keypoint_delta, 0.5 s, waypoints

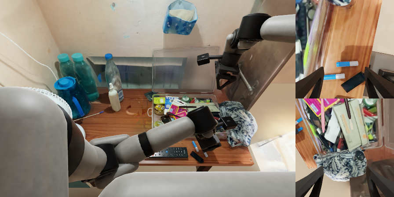R 292 377 462, 0 100 0, 26 0 97, 62. L 244 544 285, 43 90 6, 19 -3 -98, 58. Base. Camera 619, 0 72 70, 100 0 0

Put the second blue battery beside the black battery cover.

R500500500501500504499500495 L501499497501499492501502501 B500500500
